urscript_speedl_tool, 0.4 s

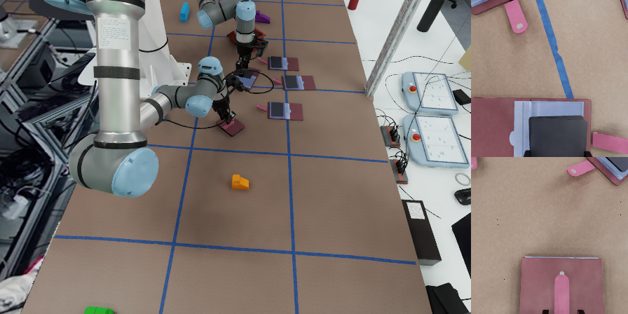R -30 942 872, 15 98 14, 69 0 -72, 31. L 50 941 1178, 0 100 0, -39 0 -92, 54. Camera 1001, 1 81 59, 100 -1 0

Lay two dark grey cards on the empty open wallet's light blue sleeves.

speedl(in_tool([0.000, 0.000, 0.000, 0.00, 0.00, 0.00]), a=5) # right
rq_move(164) # right
speedl(in_tool([0.001, 0.005, 0.048, 0.00, 0.00, 0.00]), a=5) # left
rq_move(215) # left
